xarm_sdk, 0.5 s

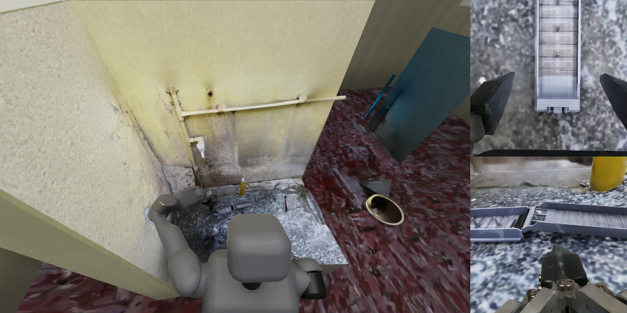R 546 -9 27, 84 40 -37, 43 -90 -1, 0. L 563 183 65, 11 -40 -91, -97 -25 -1, 76. Camera -127 62 1368, 70 -2 -72, -1 -100 1
right.set_servo_cartesian([546.2, -9.1, 27.3, -178.7, -68.0, 24.3])
right.set_gripper_position(0)
left.set_servo_cartesian([562.7, 183.2, 65.0, -179.5, -24.6, -75.7])
left.set_gripper_position(737)

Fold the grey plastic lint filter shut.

right.set_servo_cartesian([548.1, -16.9, 28.4, -179.5, -68.4, 24.5])
left.set_servo_cartesian([559.4, 190.6, 59.1, -180.0, -24.1, -75.2])
left.set_gripper_position(749)
